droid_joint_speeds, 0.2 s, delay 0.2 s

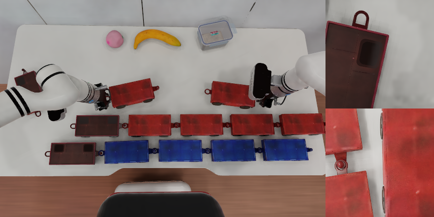R joints 43 74 -128 -56 -103 -69 110, 386 -375 88, 8 -2 -100, 99 -15 8, 13. L joints -54 -85 145 74 112 56 25, 394 161 69, 20 -12 -97, 96 21 17, 21. Camera 149 -8 858, 25 -3 -97, -2 -100 3

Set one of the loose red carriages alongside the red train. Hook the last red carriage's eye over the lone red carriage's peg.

[0.05, 0.02, -0.01, 0.10, 0.03, -0.03, -0.07, 1.00, -0.56, -0.63, 0.02, -0.53, 0.07, 0.07, -0.25, 1.00]
